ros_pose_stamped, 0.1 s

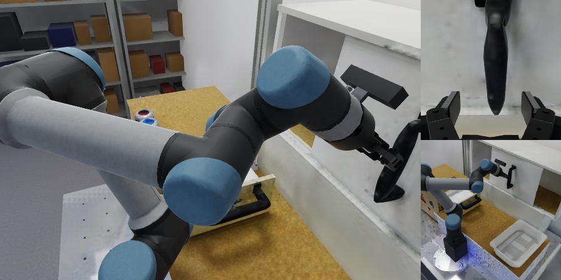R 472 -91 465, 79 0 -62, -1 -100 -1, 58. Camera 40 -358 768, 30 77 -57, 93 -37 0
pose: {position: {x: 0.4721, y: -0.0913, z: 0.4654}, orientation: {x: -0.899, y: 0.004, z: -0.439, w: 0.002}}
gripper: {position: 0.0578}

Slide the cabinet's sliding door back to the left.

pose: {position: {x: 0.4813, y: -0.0904, z: 0.4584}, orientation: {x: -0.898, y: 0.003, z: -0.439, w: 0.001}}
gripper: {position: 0.0581}
